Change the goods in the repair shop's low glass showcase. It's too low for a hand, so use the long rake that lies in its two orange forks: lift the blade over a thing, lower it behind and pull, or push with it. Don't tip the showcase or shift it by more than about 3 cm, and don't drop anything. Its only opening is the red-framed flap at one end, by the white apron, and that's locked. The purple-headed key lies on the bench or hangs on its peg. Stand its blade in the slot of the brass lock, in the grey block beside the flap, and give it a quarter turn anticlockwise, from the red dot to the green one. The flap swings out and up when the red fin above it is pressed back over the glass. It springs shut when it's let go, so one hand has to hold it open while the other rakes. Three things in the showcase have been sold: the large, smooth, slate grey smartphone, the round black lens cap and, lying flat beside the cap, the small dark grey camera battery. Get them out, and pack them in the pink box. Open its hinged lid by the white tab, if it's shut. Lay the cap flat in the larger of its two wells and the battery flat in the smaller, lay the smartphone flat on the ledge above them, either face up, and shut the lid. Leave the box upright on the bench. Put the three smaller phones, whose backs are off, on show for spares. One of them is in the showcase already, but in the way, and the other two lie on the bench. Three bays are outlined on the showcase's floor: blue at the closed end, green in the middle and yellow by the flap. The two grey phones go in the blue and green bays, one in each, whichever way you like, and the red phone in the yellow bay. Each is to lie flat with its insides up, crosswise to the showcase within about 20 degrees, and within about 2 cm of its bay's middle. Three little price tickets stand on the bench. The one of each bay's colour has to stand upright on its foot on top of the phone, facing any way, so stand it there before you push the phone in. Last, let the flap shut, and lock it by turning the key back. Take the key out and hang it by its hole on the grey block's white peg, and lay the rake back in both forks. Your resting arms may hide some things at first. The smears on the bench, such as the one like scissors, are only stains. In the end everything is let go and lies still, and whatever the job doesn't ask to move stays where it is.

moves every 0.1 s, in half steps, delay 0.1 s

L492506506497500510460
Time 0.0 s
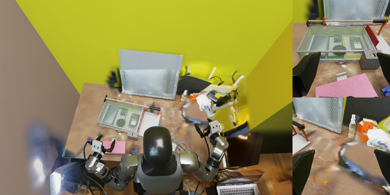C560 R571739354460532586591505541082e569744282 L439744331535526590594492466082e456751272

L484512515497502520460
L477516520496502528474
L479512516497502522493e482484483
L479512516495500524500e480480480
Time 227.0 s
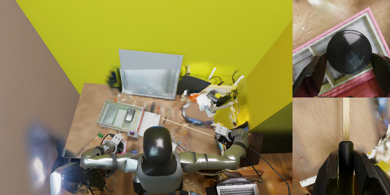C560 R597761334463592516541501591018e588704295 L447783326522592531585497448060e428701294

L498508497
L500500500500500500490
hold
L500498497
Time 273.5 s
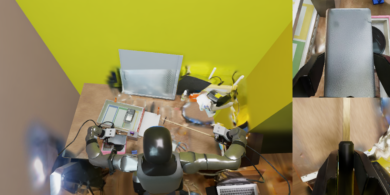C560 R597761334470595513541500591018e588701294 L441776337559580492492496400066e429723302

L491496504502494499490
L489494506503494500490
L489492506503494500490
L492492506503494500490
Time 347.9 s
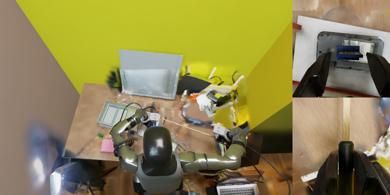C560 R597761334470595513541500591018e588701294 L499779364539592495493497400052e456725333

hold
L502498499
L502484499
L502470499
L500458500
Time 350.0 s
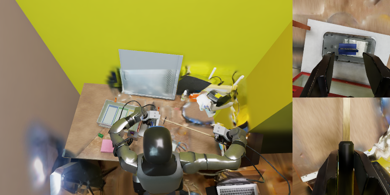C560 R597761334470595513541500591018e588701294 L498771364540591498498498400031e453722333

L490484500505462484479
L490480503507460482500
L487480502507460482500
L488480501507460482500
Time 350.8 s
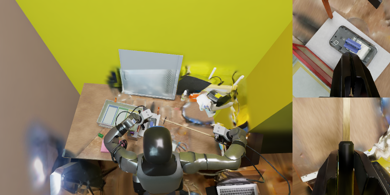C560 R597761334470595513541500591018e588701294 L494766364552581527545500411000e445730324

L485476504508460484500
L484480502508460484500
L481482502506460485500
L481496504506474491500
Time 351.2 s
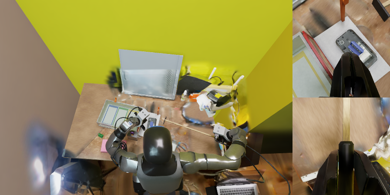C560 R597761334470595513541500591018e588701294 L492763365552574543565498424000e445738319

L478514504502488496500
L480530503
L490532500
R492504506499496498490 L487524500
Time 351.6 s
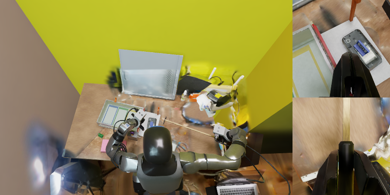C560 R597761334470595513541500591018e588701294 L489764366551571548571497430000e445740315

R483508510499492498490 L481516502
R478510511498488497490 L477512502
R480514507496490498490 L478512501
R482512506496492498490 L478514501
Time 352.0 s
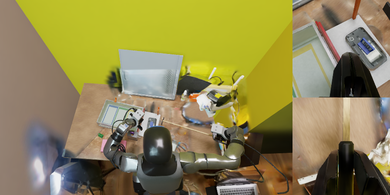C560 R595761337470595512537500593018e588701295 L487765367552570548570496429000e442739313

R484512505497492500490 L477516500
R487510502496492498490 L479518498496498505500
R488508504499492498490 L480518497496498505500
R489506498498494497490 L482518496496498505500
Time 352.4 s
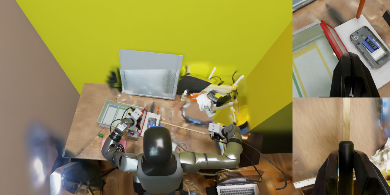C560 R592763338470595510532500595018e588703296 L484765368552570549570497429000e441738312

R489506498 L482518496
R488502501 L482518496
R488500504500496497490 L482518496
R488500504 L482518496
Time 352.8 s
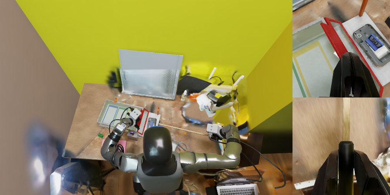C560 R590764338471595508531501595018e588702296 L482766368552570549571497429000e440737312

R488498504 L483516498
R492498503 L485516496
R495498504 L488518497
R495498506 L488520497
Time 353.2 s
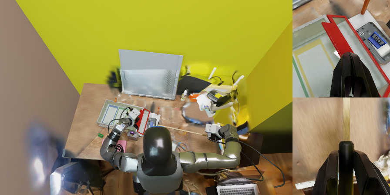C560 R589764338472596507529501596018e588701296 L480767369552570549571497429000e439737311

R495498504 L488520497
L488520494
L490520493
R498496507 L491522494
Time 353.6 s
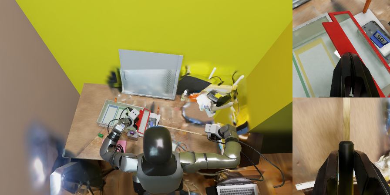C560 R589764337472596507530501596018e588701296 L480768369552570549571497429000e439737311

R498496504 L488522494
R500498503 L491522494
L491518494
L491518492
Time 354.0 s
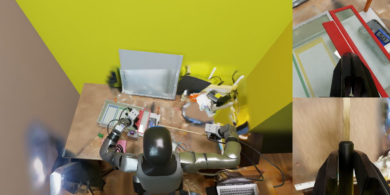C560 R589764338472596508529501596018e588701296 L479769369552570549571497429000e439737310

L492516493
L492514493
L492514493
L492514493
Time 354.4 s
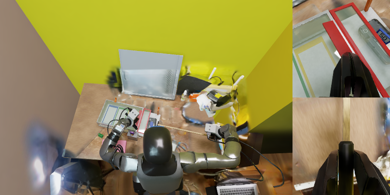C560 R589764338472596508529501596018e588701296 L479769369552570549571497429000e439737310

L494514492
L494514492
L492514493
L492514493
L492514493
L494514492
L492514493
L494512492
L495512494
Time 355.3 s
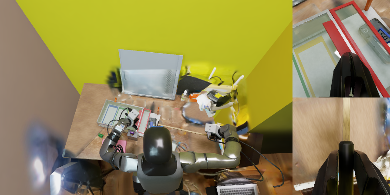C560 R589764338472596508529500596018e588701296 L479769369552570549571497429000e439737310

L495512494
L495512494
L495512494
L495512494
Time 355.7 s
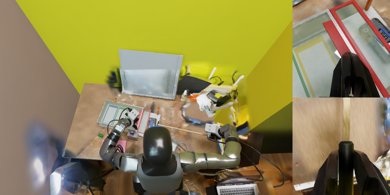C560 R589764338472596508529500596018e588701296 L479769369551570549571497430000e439737310

L495510494
L495510494
L495510494
L495510494
L495510494
L495510494
R494500502498500494490 L495510494
R488500501496500488490 L495510494
R484500502495498486490 L495510494
R487500502497500492490 L496508495
R492500503 L496508495
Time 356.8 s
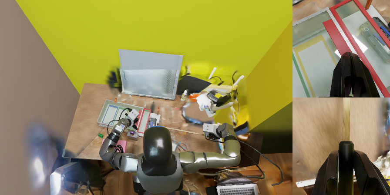C560 R588764338477597506529501596018e587698297 L478770369551571549571497430000e438737310

L496508495
L496508495
L496508495
L496508495
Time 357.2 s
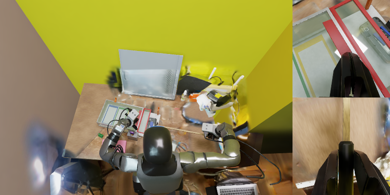C560 R587764339478597506529501596018e587698297 L478770369551570549571498430000e438737310

L498506497
L498506497
L498506497
L498506497
R494500502501500502490 L498506497
R488502504501500504490 L498506497
R484502505 L498506497
R482502506 L498506497
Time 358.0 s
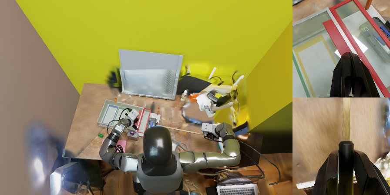C560 R586764339477597506530501596018e587698298 L478770369551570549571498430000e438737310

R475506506 L498506497
R467510512502498503490 L498506497
R462514513 L498506497
R466516511501498504490 L498506497
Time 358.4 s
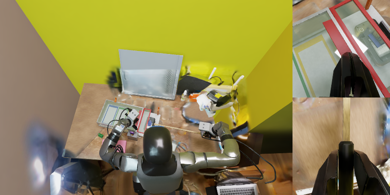C560 R581765341476597507529501596018e587700298 L478770369551570549571498430000e438737310

R464514512 L498506497
R464514512501496504490 L498506497
R463516510 L498506497
R463516510501496504490 L498506497
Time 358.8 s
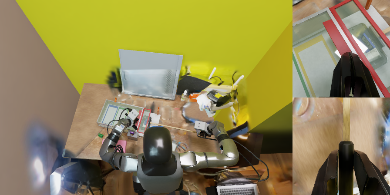C560 R575767344474596507529501596018e588705299 L478770369551570549571498430000e438737310

R463514510 L498506497
R461514512501496504490 L498506497
R458512517501496504490 L498506497
R456514518502496503490 L498506497
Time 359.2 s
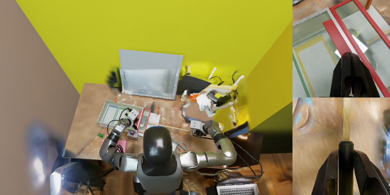C560 R569770346471596507528501596018e588710301 L478770369551570549571498430000e438737310

R453514518502496503490 L498506497
R450514517502494503490 L498506497
R452512516502496503490 L498506497
R451512515502496503490 L498506497
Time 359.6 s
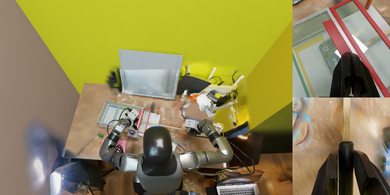C560 R561772349469595507526502597018e586715305 L478770369551570549571498430000e438737310

R449512516502496503490 L498506497
R449512516502496503490 L498506497
R448510514504496505490 L498506497
R450510513 L498506497
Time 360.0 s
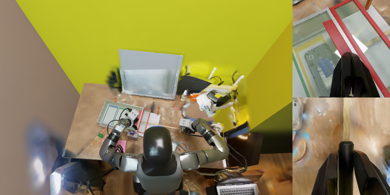C560 R553774351467594506525502597018e584720309 L478770369551570549571498430000e438737310

R446508515 L498506497
R445506517502498503490 L498506497
R445504514 L498506497
R445502514 L498506497
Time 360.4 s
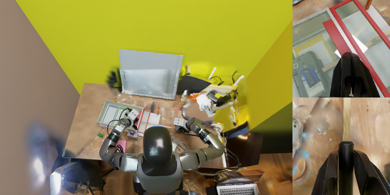C560 R545776353465594506525503597018e581724313 L478770369551570549571498430000e438737310

R446502515 L498506497
R446502515 L498506497
R446502515504498502490 L498506497
R446502515 L498506497
